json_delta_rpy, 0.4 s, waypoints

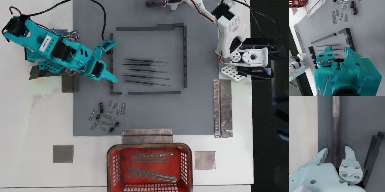R 152 -63 17, 1 0 -100, -99 -15 -1, 28. L -67 84 61, -28 -57 -77, 23 74 -63, 25. Camera -117 -19 865, 1 2 -100, 5 -100 -2

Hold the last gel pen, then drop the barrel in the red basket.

{"right": {"position": {"x": -1.8, "y": -0.3, "z": -4.6}, "rotation": {"roll": 0.0, "pitch": -0.1, "yaw": 0.8}}, "left": {"position": {"x": 0.1, "y": 0.7, "z": -0.4}, "rotation": {"roll": 0.4, "pitch": 0.1, "yaw": -0.5}}}
